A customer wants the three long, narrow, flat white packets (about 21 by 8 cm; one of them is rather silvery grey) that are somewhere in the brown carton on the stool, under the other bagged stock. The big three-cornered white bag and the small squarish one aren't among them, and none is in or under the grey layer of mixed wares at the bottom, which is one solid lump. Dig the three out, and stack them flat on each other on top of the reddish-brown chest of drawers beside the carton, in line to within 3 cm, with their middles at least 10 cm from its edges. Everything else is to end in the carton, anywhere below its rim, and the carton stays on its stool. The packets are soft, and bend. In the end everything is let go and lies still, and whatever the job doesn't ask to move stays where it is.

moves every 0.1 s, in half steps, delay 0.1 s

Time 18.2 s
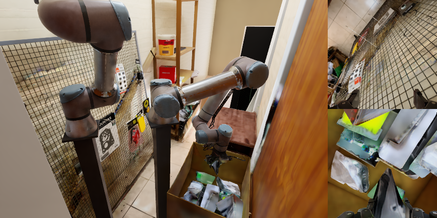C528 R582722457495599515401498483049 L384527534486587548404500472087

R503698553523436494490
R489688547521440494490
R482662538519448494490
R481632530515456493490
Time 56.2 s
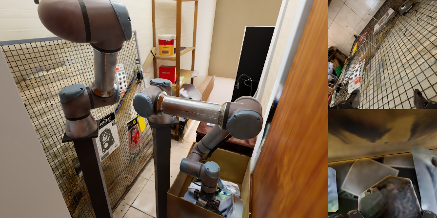C528 R559742401499600500417499555073 L384527534486587548404500472087

R511504493
R506502497
R504500496
hold
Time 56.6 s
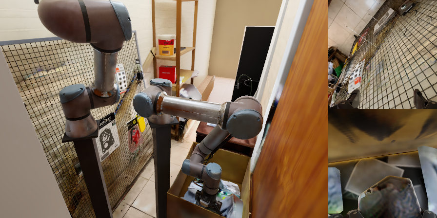C528 R560743400500600500417500556073 L384527534486587548404500472087

hold
hold
R498500502500500500515
R498502502500500500515
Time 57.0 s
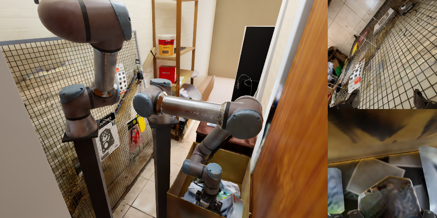C528 R560743400500600500417500556073 L384527534486587548404500472087

R498502502500500500515
R498502502500500500515
R498456504500498500514
R495410508
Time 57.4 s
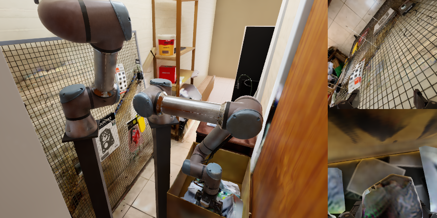C528 R560743400500600500417500556088 L384527534486587548404500472087

R489378535500492500500
R484360561500484500500
R473362592500476500500
R465370613500472500500
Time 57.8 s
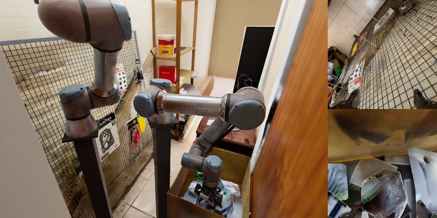C528 R558728405500600500415500553088 L384527534486587548404500472087

R471404594500476500500
R479436566500484500500
R488462537500490500500
R496480518
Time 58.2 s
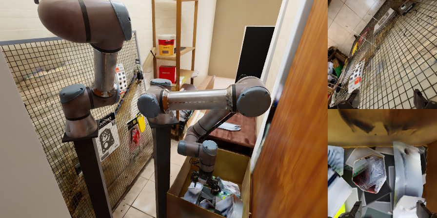C528 R555718415499600500411499545088 L384527534486587548404500472087

R499490508
R502496504
hold
hold
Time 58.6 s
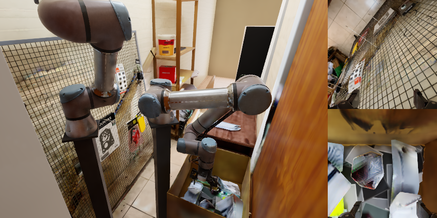C528 R555716416499600500410499544088 L384527534486587548404500472087

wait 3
R500520520
R489562569
R469598612500496500500
R456606620
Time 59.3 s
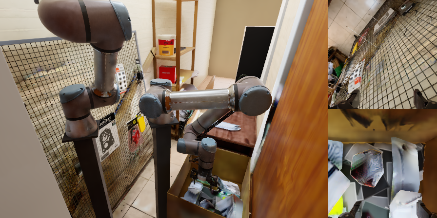C528 R555720421500600500410500544088 L384527534486587548404500472087

R459582594
R468554559
R479528532
R489514515
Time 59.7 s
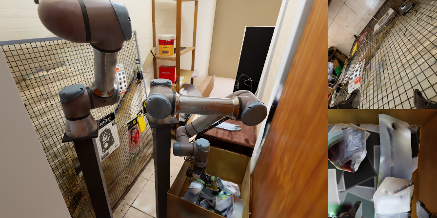C528 R551730432500600500409500542088 L384527534486587548404500472087

R493508507
R496504504
R496502502
hold
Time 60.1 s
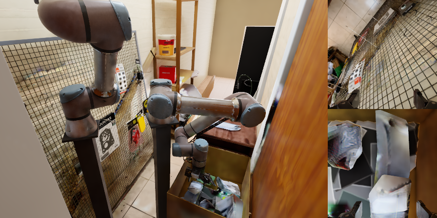C528 R550731433500600500409500542088 L384527534486587548404500472087

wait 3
R500522498
R500568498500498500500
R498590498
R498580500
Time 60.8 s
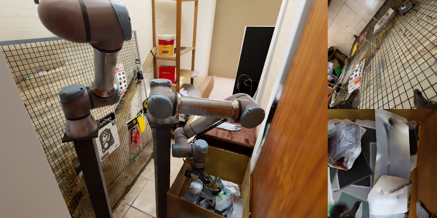C528 R550735433500600500409500542088 L384527534486587548404500472087

R498558500
R498534500
R498518500
R498508500
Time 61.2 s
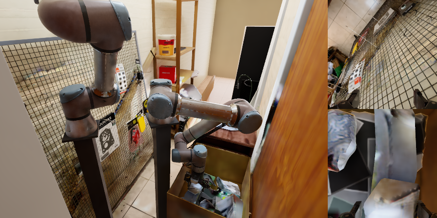C528 R549742433500600500409500541088 L384527534486587548404500472087

hold
hold
hold
hold
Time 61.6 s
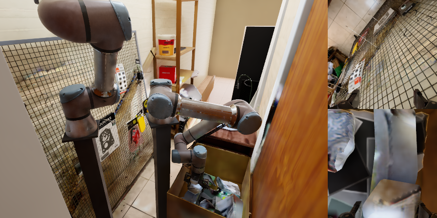C528 R549742433500600500409500541088 L384527534486587548404500472087

hold
R500498500500500500460
R502498500500500500460
R502500500500500500460
hold
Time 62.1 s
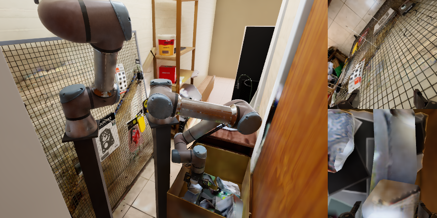C528 R549742433500600500409500541073 L384527534486587548404500472087

R502500500500500500460
R502500500500500500460
R527468491500500500460
R552436481500500500460
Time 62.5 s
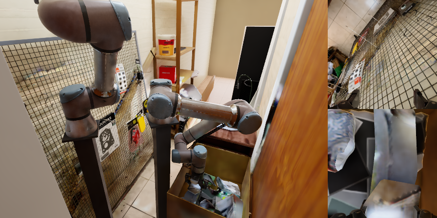C528 R550742433500600500409500541066 L384527534486587548404500472087

R548438483
R538450486
R521470490
R511484495
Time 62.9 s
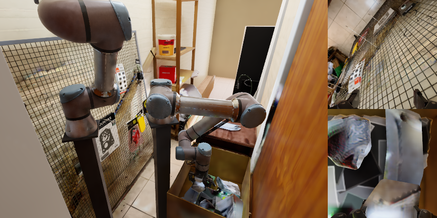C528 R555735431500600500409500541066 L384527534486587548404500472087

R504492496
hold
hold
hold
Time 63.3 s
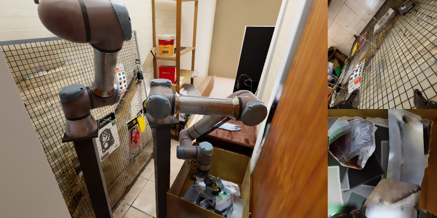C528 R556734430500600500409500541066 L384527534486587548404500472087

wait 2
R517516496
R558544482
R602566464
R617568457500502498490
R596552465
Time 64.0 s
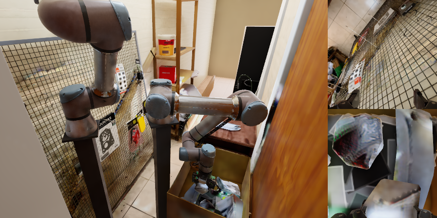C528 R563739428499600500409499541066 L384527534486587548404500472087

R567532474
R540516486
R521508494
R510504497
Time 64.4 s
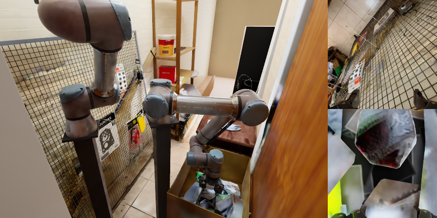C528 R570743425500600500409500542066 L384527534486587548404500472087

R506502499
R504500500
hold
hold
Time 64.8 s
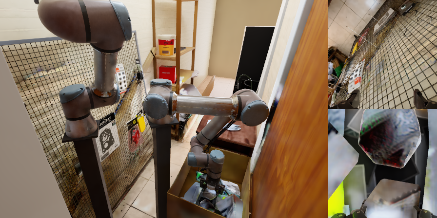C528 R571743425500600500409500542066 L384527534486587548404500472087

R500500500500500500522
R500502500500500502522
R498502500500500502522
R498502500500500502522
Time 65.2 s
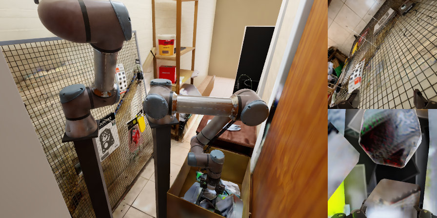C528 R571743425500600500409500542069 L384527534486587548404500472087

R496462500500500500519
R492422499
R467394493
R441382488500502500500
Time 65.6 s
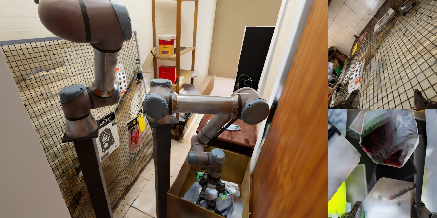C528 R571738425500600500409500542088 L384527534486587548404500472087

R413384482
R394390478500504500500
R413420482
R437446486
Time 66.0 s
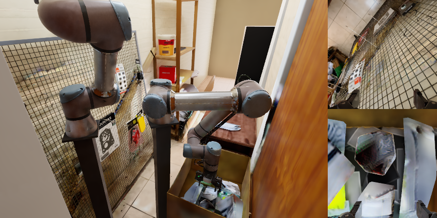C528 R561725422500600500410500543088 L384527534486587548404500472087

R463470492
R480484496
R490492497
R494496497
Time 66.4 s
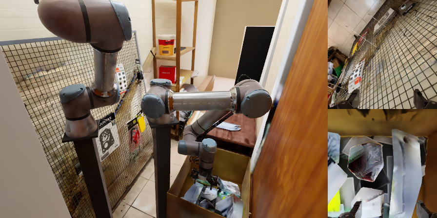C528 R556721422500600500410500544088 L384527534486587548404500472087

R498498500
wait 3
R484518494
R445554483
R402590476
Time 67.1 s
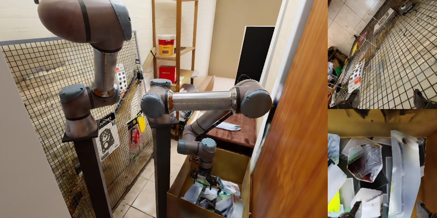C528 R555722421500600500410500544088 L384527534486587548404500472087

R388598477
R407578483
R435552490
R462530496
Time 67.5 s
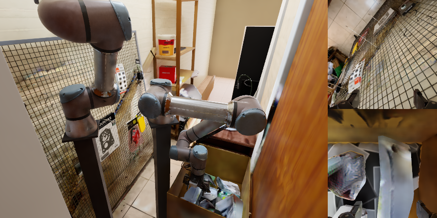C528 R544732418500600500410500544088 L384527534486587548404500472087

R480516498
R490508499
R494504499
hold
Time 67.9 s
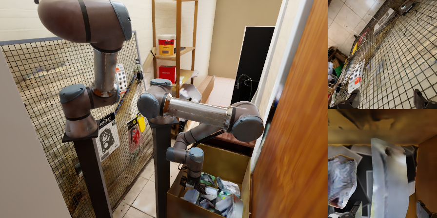C528 R541734418500600500410500544088 L384527534486587548404500472087

hold
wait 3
R502526500
R500574498
R498598498
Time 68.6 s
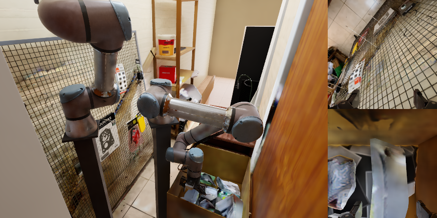C528 R541736418500600500410500544088 L384527534486587548404500472087

R498586500
R496562500
R498536500
R498518500
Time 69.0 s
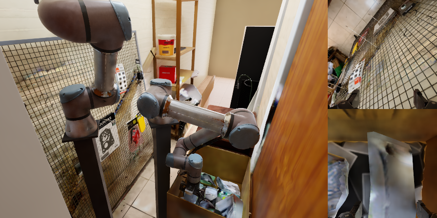C528 R541745418500600500410500544088 L384527534486587548404500472087

R498508500
R498504500
hold
hold
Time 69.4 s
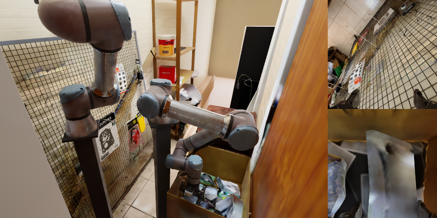C528 R541746418500600500410500544088 L384527534486587548404500472087

hold
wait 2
R500498502500500500460
R502498502500500500460
R502498502500500500460
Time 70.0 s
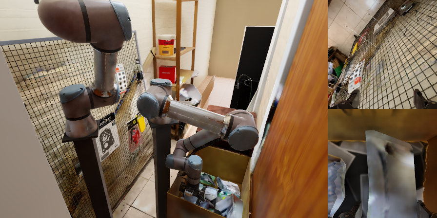C528 R541746418500600500410500544088 L384527534486587548404500472087

hold
R502500500500498500460
R502500500500498500460
R509454509500500500460
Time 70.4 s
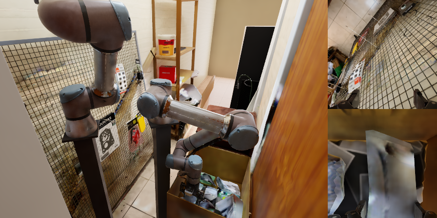C528 R541746418499600500410499543076 L384527534486587548404500472087

R516408520
R529370537500492500490
R539348550500486500490
R554342564500470500490
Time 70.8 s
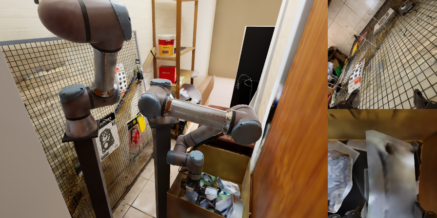C528 R543735421499600500409499542076 L384527534486587548404500472087

R565342575500456500490
R552380561500462500490
R558382566500454500490
R540418548500466500490
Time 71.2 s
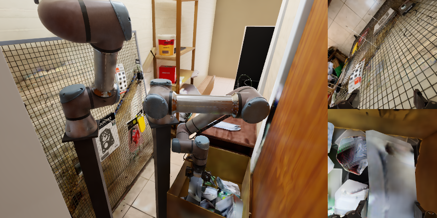C528 R550718429500600500404499527076 L384527534486587548404500472087

R527444533500476500490
R514468519500486500490
R507484509500494500490
R502494504
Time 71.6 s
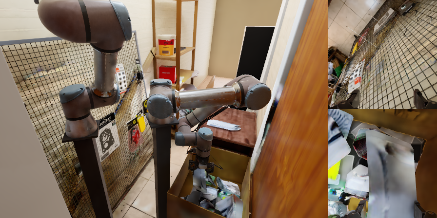C528 R554711433500600500402500517076 L384527534486587548404500472087

hold
hold
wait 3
R534470503500486500490
R569438509500472500490
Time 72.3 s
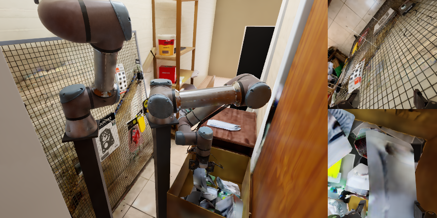C528 R554711433500600500401500517076 L384527534486587548404500472087

R599408518500458500490
R616386527498450500490
R610378543498442500490
R601374558500438500490
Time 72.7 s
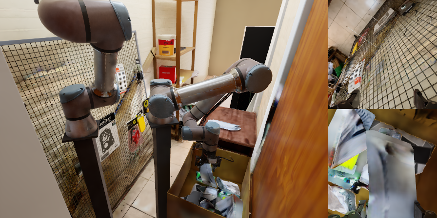C528 R566700435500600500400500499076 L384527534486587548404500472087

R587376575500436500490
R576376588500434500490
R567378597500434500490
R563378601500434500490
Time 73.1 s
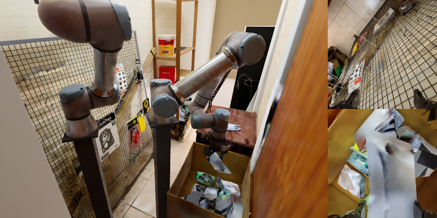C528 R577685444500600500404500473076 L384527534486587548404500472087

R562378608500434500490
R561380614500434500490
R560380622500434500490
R547410597500448500490
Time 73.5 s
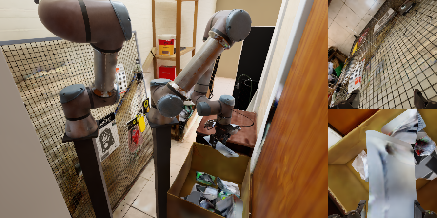C528 R584671457500600499415499447076 L384527534486587548404500472087

R546410603500448500490
R548410609500448500490
R554400622500444500490
R559392632500440500490
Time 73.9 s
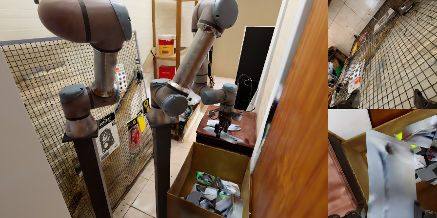C528 R590660470500600499429499430076 L384527534486587548404500472087

R546414605500452500490
R548412607500450500490
R549410611500450500490
R554402624500444498490
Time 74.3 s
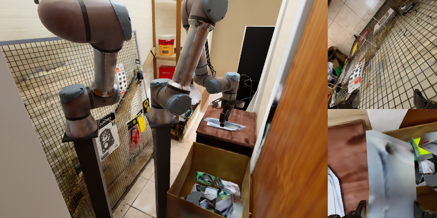C528 R597649484500600499445499416076 L384527534486587548404500472087

R545420599500456498490
R531442571500468498490
R518466542500482500490
R508482521500490500490
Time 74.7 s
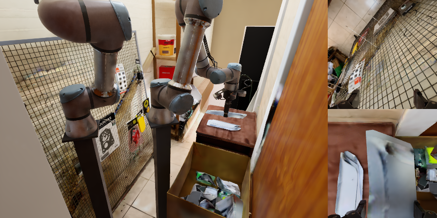C528 R602640495500600499461499408076 L384527534486587548404500472087

R505490511
R503494506
R502496502
hold
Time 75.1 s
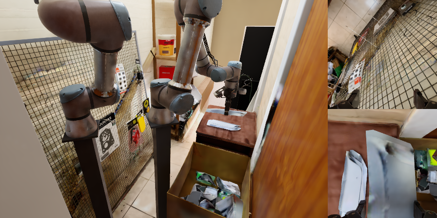C528 R602639496500600499463499407076 L384527534486587548404500472087

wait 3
R507514511
R528550541
R552602581
R571658619
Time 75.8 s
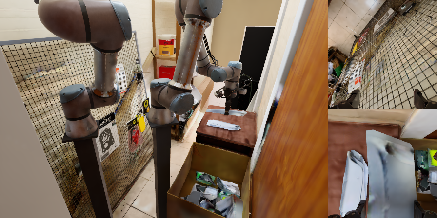C528 R604642499500600499463499407076 L384527534486587548404500472087

R573704642
R555670614
R540674604
R525644579
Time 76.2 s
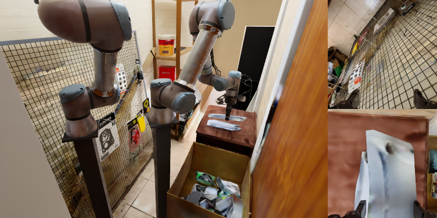C528 R613662514500600499463499407076 L384527534486587548404500472087

R515604554
R507568533
R504538518
R501520508
